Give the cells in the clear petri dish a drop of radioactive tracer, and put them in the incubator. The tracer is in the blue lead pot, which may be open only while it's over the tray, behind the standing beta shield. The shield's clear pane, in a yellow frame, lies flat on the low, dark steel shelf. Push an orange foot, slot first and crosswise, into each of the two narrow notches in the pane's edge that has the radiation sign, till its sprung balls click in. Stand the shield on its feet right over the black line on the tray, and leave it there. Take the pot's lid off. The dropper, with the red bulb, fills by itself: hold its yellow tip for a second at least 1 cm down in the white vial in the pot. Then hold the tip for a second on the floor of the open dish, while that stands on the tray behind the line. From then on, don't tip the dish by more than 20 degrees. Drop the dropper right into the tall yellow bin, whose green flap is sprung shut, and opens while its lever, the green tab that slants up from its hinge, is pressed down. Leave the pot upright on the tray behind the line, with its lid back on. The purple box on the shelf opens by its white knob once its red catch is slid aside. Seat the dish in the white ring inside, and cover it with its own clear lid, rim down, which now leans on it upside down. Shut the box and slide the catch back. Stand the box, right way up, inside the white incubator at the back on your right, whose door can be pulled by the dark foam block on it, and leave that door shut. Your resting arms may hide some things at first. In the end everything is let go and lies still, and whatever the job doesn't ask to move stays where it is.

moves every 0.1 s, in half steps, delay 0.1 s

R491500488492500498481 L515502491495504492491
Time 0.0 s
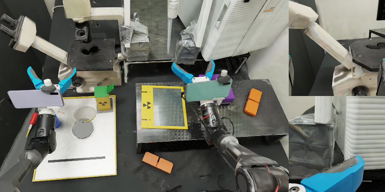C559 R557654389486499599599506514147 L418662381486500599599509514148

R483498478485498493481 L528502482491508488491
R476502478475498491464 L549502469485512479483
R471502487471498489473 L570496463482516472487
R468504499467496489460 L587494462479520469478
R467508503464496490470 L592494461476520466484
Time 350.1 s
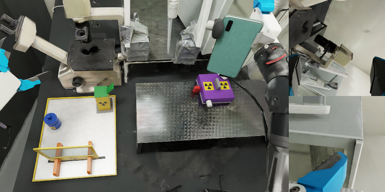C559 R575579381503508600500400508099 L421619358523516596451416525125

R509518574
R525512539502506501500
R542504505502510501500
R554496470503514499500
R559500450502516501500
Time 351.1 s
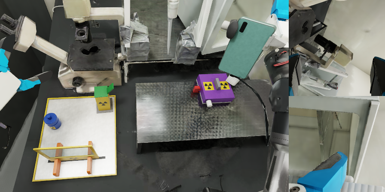C559 R593582378519508598503400508099 L421619358523516596451416525125

R562506437498518499500
R563508440498520499500
R563510443497520501500
R567510448499520502500
R573510451499522502500
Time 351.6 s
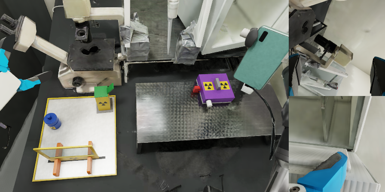C559 R608581365533507594503400507099 L421619358523516596451416525125

R568510458497522501500
R565510460497520501500
R560510467499518502500
R558510470497518501500
R552510476499516502500
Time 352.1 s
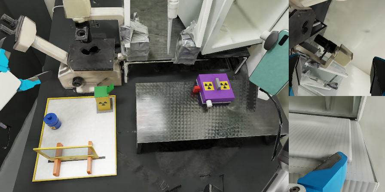C559 R621582358546507588504400506099 L421619358523516596451416525125

R553508479499514502500
R551508482499514502500
R548508487499512502500
R510508492499504502500
R480504490501496503500
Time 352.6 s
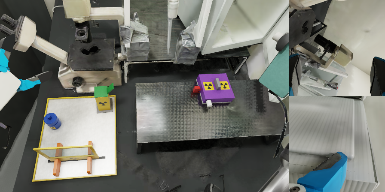C559 R631583353555508583505400507099 L421619358523516596451416525125

R458502488501492503500
R447504486499490502500
R448508489499490502500
R455514493499490502500
R459516498498490503500
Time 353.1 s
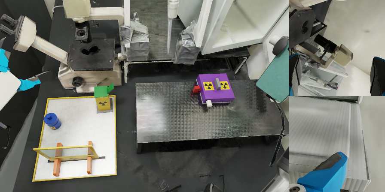C559 R626581349553507585504400506099 L421619358523516596451416525125

R463514499498492503500
R468514499498492503500
R471512498498494503500
R472514499498494503500
R473514498498494503500
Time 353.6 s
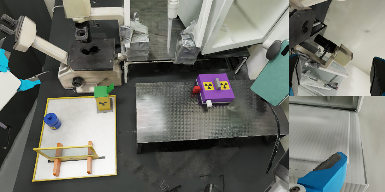C559 R621581349549507587504400506099 L421619358523516596451416525125

R479514496498494503500
R484514499
R486514503
R490512501
R493512500
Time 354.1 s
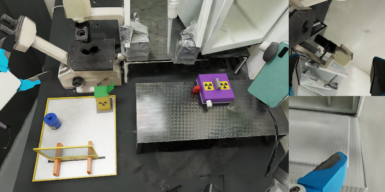C559 R618581348547507588504400506099 L421619358523516596451416525125

R493512500
R493510500
R493510500
R493510500
R493510500
R493510500
R493510500
R493510500
R493510500
R488524504501498510500
R485538509500496519500
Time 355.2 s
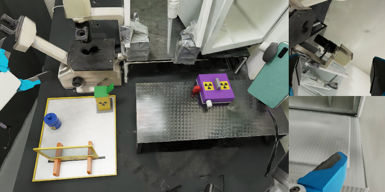C559 R618582348547508588504400507099 L421619358523516596451416525125

R482554515503494530492
R479560515504492535492
R472572515503492544487
R467576515504492547491
R464578513505492550489
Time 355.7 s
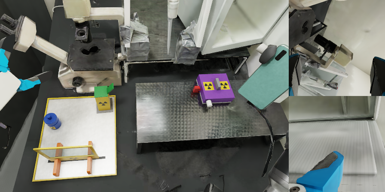C559 R614593351541516590525403506086 L421619358523516596451416525125

R462580512504492551492
R459578513504492551489
R458576514504492551492
R458576514504494551489
R458574514502494550492
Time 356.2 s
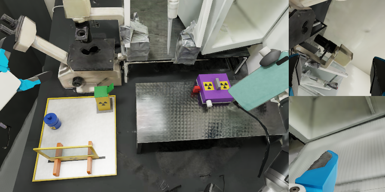C559 R607609353530526592555417506068 L421619358523516596451416525125

R457574513502494550489
R457574513502494550492
R454572514503494553489
R454570514503496553492
R454568514501496552492
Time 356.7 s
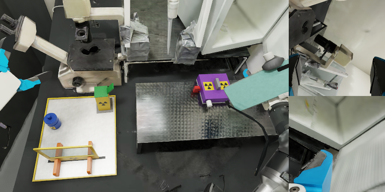C559 R600624356517534593579440507051 L421619358523516596451416525125

R454568514501496552500
R452568513500496554500
R452568513500496554500
R464548509499496539500
R469544509500496535500
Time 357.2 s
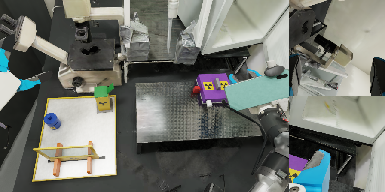C559 R591637357505537593594467508045 L421619358523516596451416525125

R470542510498496534500
R470542510498498534500
R477530507497498524500
R478526505498498522500
R480524506498498522500
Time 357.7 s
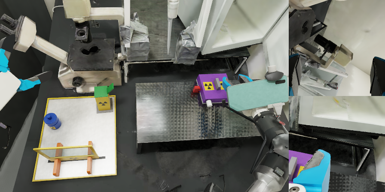C559 R588643358499537593598483508045 L421619358523516596451416525125

R477526507498498522500
R477524507498496522500
R480520506498496518500
R480518506498496518500
R481516505498496515500
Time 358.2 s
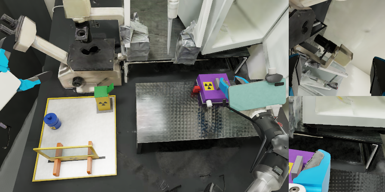C559 R586646359495537593599491508045 L421619358523516596451416525125

R482516503498496515500
R482516503498496515500
R482516503498498515500
R485514502497498512500
R486512503498498511500
